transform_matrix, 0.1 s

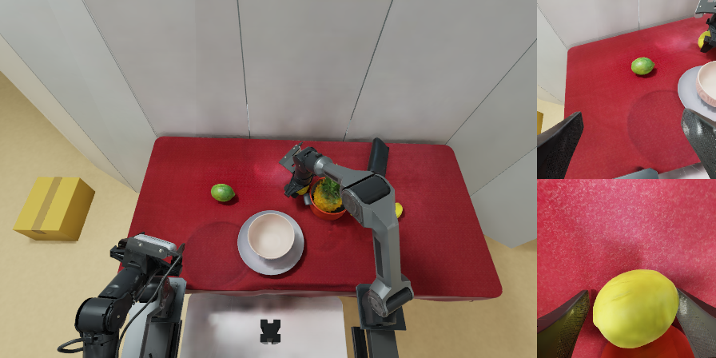R 397 -103 32, 16 0 -99, 74 -66 13, 86. L 100 271 256, 80 -12 -58, -22 -97 -10, 100. Camera -118 -4 962, 50 2 -87, 3 -100 0
right matrix: 0.651 0.741 0.165 0.397 0.752 -0.659 -0.004 -0.103 0.105 0.127 -0.986 0.032; gripper: 0.086
left matrix: 0.557 -0.215 0.802 0.100 -0.203 -0.972 -0.120 0.271 0.805 -0.096 -0.585 0.256; gripper: 0.100

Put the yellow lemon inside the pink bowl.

right matrix: 0.658 0.735 0.164 0.398 0.746 -0.666 -0.004 -0.107 0.106 0.125 -0.986 0.026; gripper: 0.044
left matrix: 0.557 -0.216 0.802 0.100 -0.203 -0.972 -0.121 0.271 0.806 -0.095 -0.585 0.256
